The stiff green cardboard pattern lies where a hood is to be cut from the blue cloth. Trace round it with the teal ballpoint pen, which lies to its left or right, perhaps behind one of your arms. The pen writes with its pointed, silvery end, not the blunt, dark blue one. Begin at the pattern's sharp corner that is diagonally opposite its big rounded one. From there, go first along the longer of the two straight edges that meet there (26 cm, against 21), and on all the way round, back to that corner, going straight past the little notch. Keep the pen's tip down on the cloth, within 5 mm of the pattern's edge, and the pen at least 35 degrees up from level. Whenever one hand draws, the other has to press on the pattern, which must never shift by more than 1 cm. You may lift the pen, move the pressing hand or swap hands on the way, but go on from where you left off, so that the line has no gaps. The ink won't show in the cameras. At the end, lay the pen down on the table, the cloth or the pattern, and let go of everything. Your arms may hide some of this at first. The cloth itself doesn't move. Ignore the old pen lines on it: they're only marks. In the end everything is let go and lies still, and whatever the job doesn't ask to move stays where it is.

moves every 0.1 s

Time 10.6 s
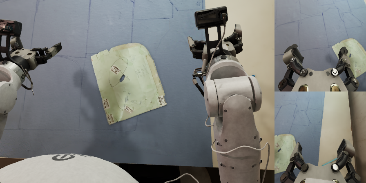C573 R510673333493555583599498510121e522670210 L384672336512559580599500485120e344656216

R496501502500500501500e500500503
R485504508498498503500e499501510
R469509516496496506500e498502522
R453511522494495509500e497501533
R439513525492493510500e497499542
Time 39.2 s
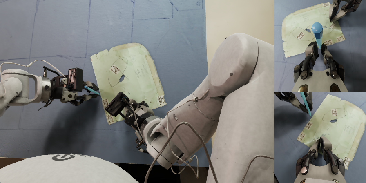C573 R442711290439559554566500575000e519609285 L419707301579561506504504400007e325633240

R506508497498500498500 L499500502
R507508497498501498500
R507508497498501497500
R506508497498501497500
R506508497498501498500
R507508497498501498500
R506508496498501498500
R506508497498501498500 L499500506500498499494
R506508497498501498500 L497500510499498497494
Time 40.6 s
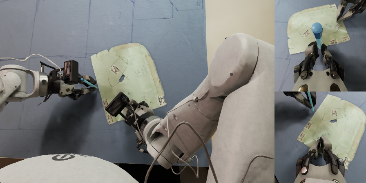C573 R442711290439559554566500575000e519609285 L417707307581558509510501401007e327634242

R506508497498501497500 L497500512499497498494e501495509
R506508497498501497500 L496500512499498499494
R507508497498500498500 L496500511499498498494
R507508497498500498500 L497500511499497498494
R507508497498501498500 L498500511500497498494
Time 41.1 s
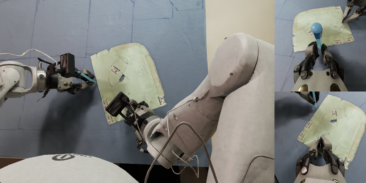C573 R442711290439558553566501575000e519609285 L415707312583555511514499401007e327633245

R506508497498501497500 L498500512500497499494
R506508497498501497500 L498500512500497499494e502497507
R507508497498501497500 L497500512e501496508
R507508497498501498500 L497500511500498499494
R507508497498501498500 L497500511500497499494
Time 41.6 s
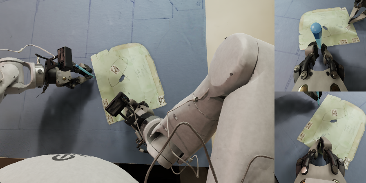C573 R442711290439559553566500575000e519609285 L413707318583554515519499402007e328632247

R506508497498501498500 L498500511500497499494
R506508497498501498500 L497500512500496499494
R506508497498501498500 L496500512501496498494
R507508497498501498500 L497500511501497498494
R506508497498501498500 L498500510500497498494e502498506
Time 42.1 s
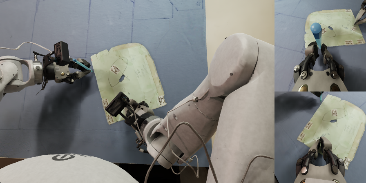C573 R442711290439559554566500575000e519609285 L411707323583551520524499403007e329633248

R506508497498501498500 L498500511501497498494e502497506
R506508497498501497500 L497500511501497498494
R506508497498501497500 L497500511501497498494
R507508497498501498500 L498500511502497498494
R507508497498501498500 L498500511502497499494
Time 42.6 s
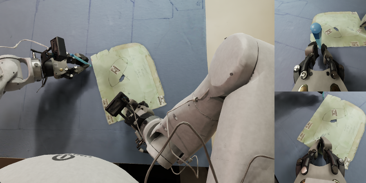C573 R442711290439559554566500575000e519609285 L409706328584548526529500404007e330633250

R506508497498501498500 L498500511501497499494
R506508497498500498500 L498500511501497499494
R506508497498500498500 L498500511502496500494
R507508497498501498500 L498500511502496500494
R507508497498501497500 L499500508
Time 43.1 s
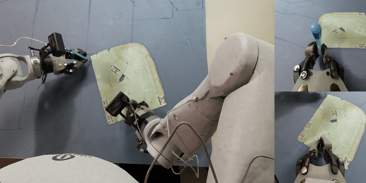C573 R442711290439559553566501575000e519609285 L407706334582547532535502406007e331634250

R506508497498501497500 L500500506500498499494
R506508497498501497500 L499500506501498499494
R507508497498501498500 L499500507
R507508497498501498500 L501500506501498500494
R506508497498501498500 L503500505
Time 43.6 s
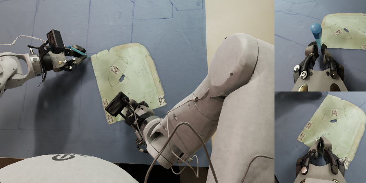C573 R442711290439559553566500575000e519609285 L406706337581546535538503407007e332634251

R506508497498501498500 L503500502
R507508497498501498500 L503500500
R506508497498501498500 L503500500
R506508497498501498500 L503500500
R506508497498501497500 L503500499
R506508497498501497500 L502500499
R507508497498501498500 L502500499
R507508497498500498500 L502500499
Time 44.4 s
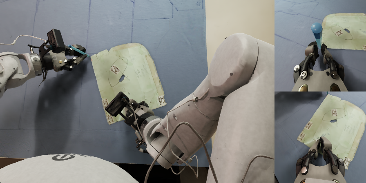C573 R442711290439559554566500575000e519609285 L407706337581546535538503408007e332635251

R506508497498500498500 L502500499
R507508497498501498500 L502500499
R507508497498501497500
R506508497498501497500
R506508497498501497500 L500494500
R507508497498501498500 L500489502
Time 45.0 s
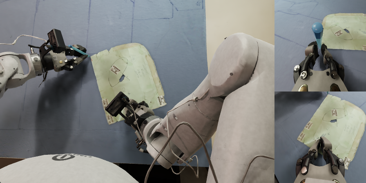C573 R442711290439559553566500575000e519609285 L407706337581547535538503408007e332635251

R507508497498501498500 L498490504498499494494
R506508497498501498500 L498492506496499489494
R506508497498501498500 L497498506494498488494
R507508497498501498500 L497498506494498488494
R507508497498501498500 L498499505494498487494
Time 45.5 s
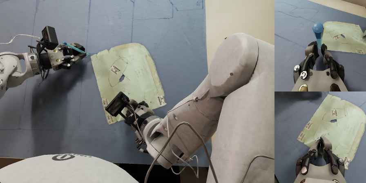C573 R442711290439559553566501575000e519609285 L406705338588534533539488409007e335637253

R506508497498501498500 L498500505494498487494
R506508497498501497500 L498502504497498493494
R506508497498500497500 L498504503e504497508
R507508497498500498500 L500502502e501495508
R507508497498501498500 L499502501
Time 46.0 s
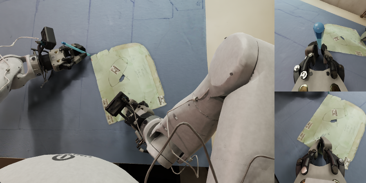C573 R442711290439559553566501575000e519609285 L406707338590528533539481410007e339639256

R507508497498501498500 L499500501
R506508497498501498500 L499500501
R506508497498501498500 L502500502
R507508497498501498500 L506500504
R507508497498501498500 L507500504e503496507
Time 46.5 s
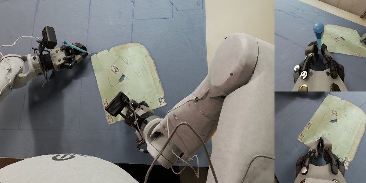C573 R442711290439559553566501575000e519609285 L408707339590527534539481410007e340639257

R506508497498501497500 L506500503e502495507
R506508497498501497500 L505500502500500500494
R507508497498501498500 L506500502
R507508497498501498500 L506500502500499500494
R507508497498501498500 L506500502
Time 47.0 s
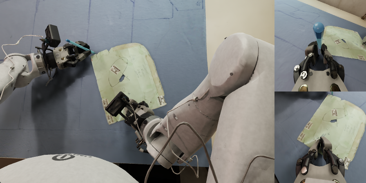C573 R442711290439559553566501575000e519609285 L410707341590527535540481410007e341638259

R506508497498501498500 L507500502
R506508497498501498500 L507500502500499500494
R507508497498501498500 L507500503
R507508497498501498500 L506500502499499500494e501496505
R506508497498501498500 L507500502e502496506
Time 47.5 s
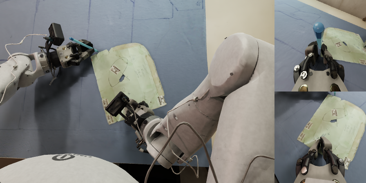C573 R442711290439559553566501575000e519609285 L413707342589527536542480411007e342638260

R506508497498501497500 L506500502
R507508497498501497500 L507500502500499500494
R507508497498501498500 L507500502
R507508497498501498500 L507500501
R506508497498501498500 L507500501499500499494
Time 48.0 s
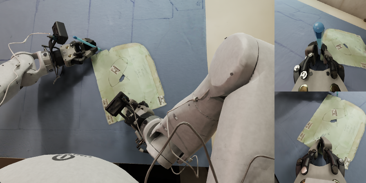C573 R442711290439559553566501575000e519609285 L416707343589527537543480412007e343638261

R506508497498500498500 L507500501
R507508497498500498500 L507500502
R507508497498501497500 L507500502499499500494
R507508497498501497500 L507500502
R507508497498501497500 L504500501
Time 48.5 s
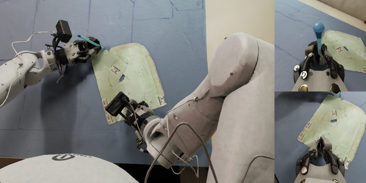C573 R442711290439559553566501575000e519609285 L419707344589527538544478413007e344638262

R507508497498501498500 Le500497504
R507508497498501498500
R506508497498501498500
R506508497498501498500
R507508497498501498500
R507508497498501498500
R506508497498501497500
R506508497498501497500 L502500502
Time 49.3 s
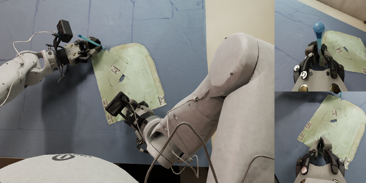C573 R442711290439559553566501575000e519609285 L420707344589527537543478413007e345638262

R507508497498501498500 L505500503500499500494
R507508497 L507500504
R506508497498501498500 L508500503499499500494
R506508497498501498500 L508500502
R506508497498500498500 L508500501
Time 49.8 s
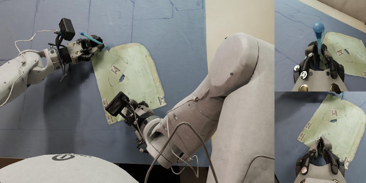C573 R442711290439559553566501575000e519609285 L422707346588527539545477414007e346638263

R506508497498500497500 L509500501
R507508497498501497500 L510500501500499500494
R507508497498501498500 L510500501
R507508497 L510500500499500499494
R506508497498501498500 L510500500
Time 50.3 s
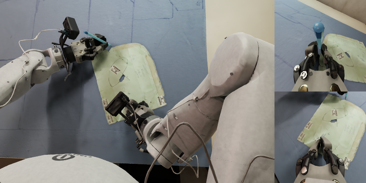C573 R442711290439559553566501575000e519609285 L426707347588527540546477414007e347639264

R506508497498501498500 L509500501
R507508497498501498500 L509500501499499500494
R507508497498501498500 L509500502
R506508497498501497500 L509500501
R506508497498501497500 L509500501
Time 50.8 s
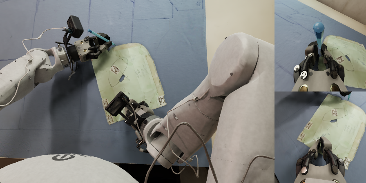C573 R442711290439559553566501575000e519609285 L429707348587527540547476415007e349640264

R507508497498501498500 L509500501499500499494
R507508497 L509500501
R506508497 L509500501
R506508497 L509500501
R507508497 L509500501500499500494
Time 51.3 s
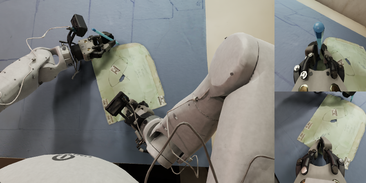C573 R442711290439559553566501575000e519609285 L432707348587527540547475415007e351640265

R507508497 L509500501
R506508497 L510500500
R506508497 L510500499
R507508497 L510500500
R507508497 L509500500
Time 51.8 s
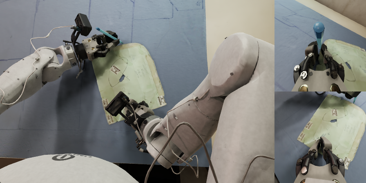C573 R442711290439559553566501575000e519609285 L436707349587527541547475416007e353641266

R506508497 L510500500
R506508497 L509500500500499500494
R507508497 L510500500
R507508497 L510500499
R506508497 L510500499
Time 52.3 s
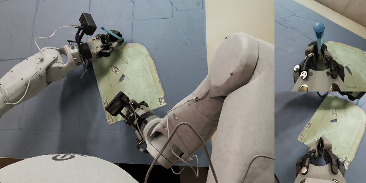C573 R442711290439559553566501575000e519609285 L440707349587527542548475416007e355642266

R506508497 L509500500
R507508497498501497500 L509500500
R507508497498501497500 L510500500
R507508497 L507500499
R507508497 L507500499
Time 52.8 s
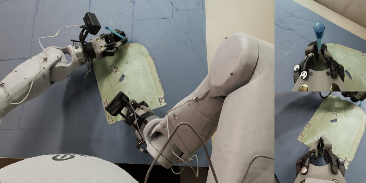C573 R442711290439559553566501575000e519609285 L443707350587527542548475416007e356642267

R507508497 L508500499
R507508497 L507500499
R506508497 L504500499
R506508497
R507508497
R507508497
R507508497
R507508497
R506508497
R506508497
R507508497
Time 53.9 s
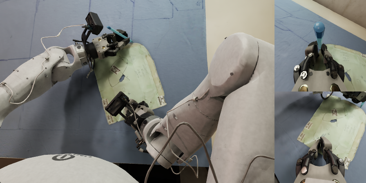C573 R442711290439559553567501575000e519609285 L445707349587527542548475416007e357642267

R507508497 L504500500
R506508497 L507500500
R506508497 L509500499
R507508497 L508500499
R507508497 L508500498
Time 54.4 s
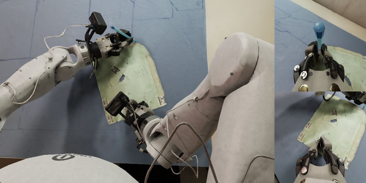C573 R442711290439559553567501575000e519609285 L448707349587527542548475416007e359643267

R506508497 L508500497
R506508497 L509500496
R507508497 L510500496500501501494
R507508497 L512500495498502503494
R506508497 L512500494498503504494
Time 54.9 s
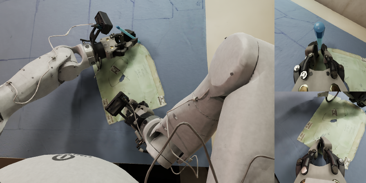C573 R442711290439559553567501575000e519609285 L452707348586530541548476416007e360643268

R506508497 L513500492498504505494
R507508497 L512500491497504505494
R507508497 L513500488501505507494
R506508497 L513500485505505509494
R506508497 L512500483507505509494
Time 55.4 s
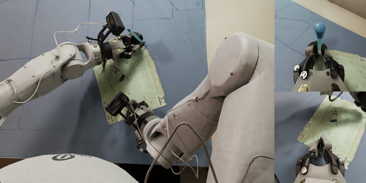C573 R442711290440559553567501575000e519609285 L458707344584540536545484412007e359641270

R507508497 L511500482506505508494
R507508497 L509500482505505506494
R506508497 L508500482504505504494
R506508497 L507500484502505502494
R507508497 L506500485501504501494
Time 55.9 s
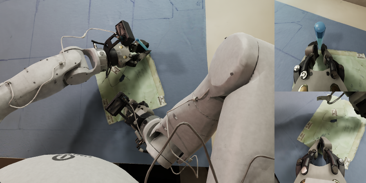C573 R442711290440559553567501575000e519609285 L463706337583545533539494408007e358640270

R507508497 L506500485500504501494
R506508497 L506500485500504500494
R506508497 L506500486501504501494e499504496
R507508497 L506500487501504501494
R507508497 L505500485501504501494
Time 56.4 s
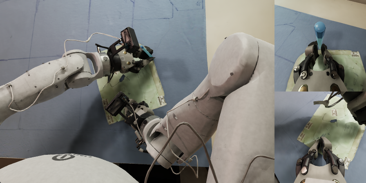C573 R442711290440559553567501575000e519609285 L466706331584546528533496406007e357640269

R506508497 L504500484502504502494
R506508497 L504500483501504501494
R507508497 L504500484500505500494
R507508497 L503500484499505499494
R506508497 L503500485498504499494
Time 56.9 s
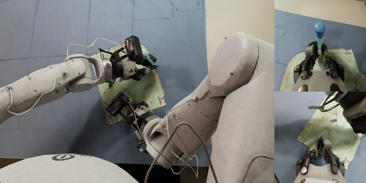C573 R442711290440559553567501575000e519609285 L469706323586547522526497404007e356640268

R506508497 L502500485497504498494
R507508497 L503501485497505497494
R507508497 L501501491498503498494
R506508497 L501500493498502499494
R506508497 L501500490497502499494
